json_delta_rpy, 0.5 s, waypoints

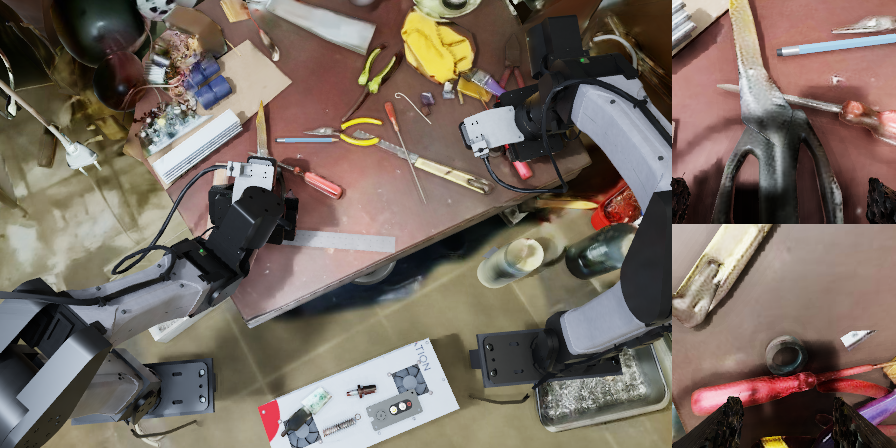R 333 -282 75, 14 8 -99, 97 21 16, 45. L 287 110 39, 71 -18 -69, -24 -97 0, 86. Camera 8 17 898, 25 -2 -97, -9 -100 0

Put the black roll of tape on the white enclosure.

{"right": {"position": {"x": 10.7, "y": 0.3, "z": -44.4}, "rotation": {"roll": -0.8, "pitch": 6.9, "yaw": -0.1}, "grip": 0.47}, "left": {"position": {"x": -56.1, "y": 28.7, "z": 31.3}, "rotation": {"roll": 5.3, "pitch": 16.6, "yaw": -8.1}, "grip": 0.92}}
